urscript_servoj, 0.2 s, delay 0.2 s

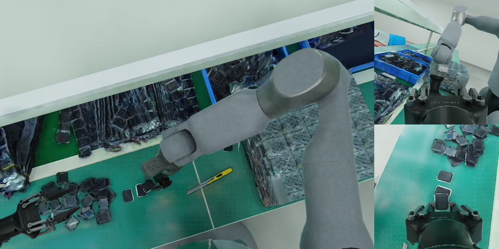R joints -155 -80 77 102 64 -23 -14, 275 96 28, -15 39 -91, 94 35 -1, 28. L joints 151 -25 -83 -107 -71 -7 75, 249 261 283, 23 -96 -16, -91 -27 32, 51. Camera 145 5 1157, 25 -5 -97, -21 -98 0
servoj([-2.7108, -1.4032, 1.3490, 1.7808, 1.1234, -0.3952, -0.2401]) # right
rq_move(184) # right
servoj([2.6277, -0.4360, -1.4423, -1.8633, -1.2394, -0.1308, 1.3039]) # left
rq_move(127) # left

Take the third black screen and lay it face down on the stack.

servoj([-2.7243, -1.4232, 1.3578, 1.7676, 1.1309, -0.4043, -0.2289]) # right
rq_move(209) # right
rq_move(126) # left
